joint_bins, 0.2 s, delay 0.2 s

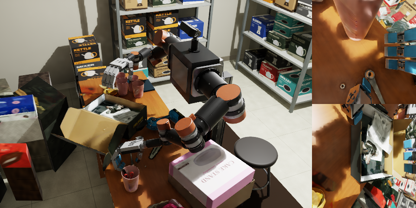R joints 119 -43 43 107 -41 0 -86, 393 -313 251, 5 15 -99, -98 -17 -7, 126, tips -101 -38 149, -153 -186 136, -124 -205 133, -97 -224 130. L joints -158 -68 13 90 17 -45 99, 501 274 48, -2 37 -93, 100 1 -2, 55, tips -101 61 138, -109 131 141, -79 142 138, -51 156 134. Camera 786 1472 1305, -28 -78 -56, -94 34 0

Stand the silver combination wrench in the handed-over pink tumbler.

128 128 128 128 128 128 128 230 128 128 128 128 128 128 128 128 128 128 128 128 149 136 109 130 147 133 127 97 128 128 128 128 128 128 128 128 128 128 128 128
